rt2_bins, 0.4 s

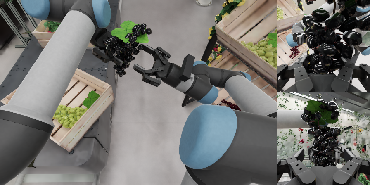R 539 -12 448, 30 87 38, 93 -35 7, 85. L 561 43 432, -47 -80 -39, -87 50 1, 60. Camera 148 -9 800, 57 0 -82, 0 -100 0

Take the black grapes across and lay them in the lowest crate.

0 131 139 133 128 128 128 0 128 129 128 128 128 128 194
